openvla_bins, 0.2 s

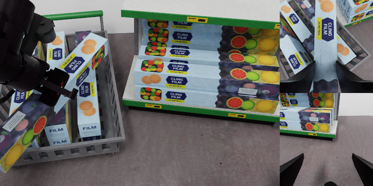R 307 141 579, -4 -49 87, 100 -2 4, 92. L -164 -11 594, 19 20 96, 89 39 -25, 36. Camera 617, 0 -71 -70

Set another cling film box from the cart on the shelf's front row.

128 128 128 128 128 128 255 146 130 123 148 130 149 0
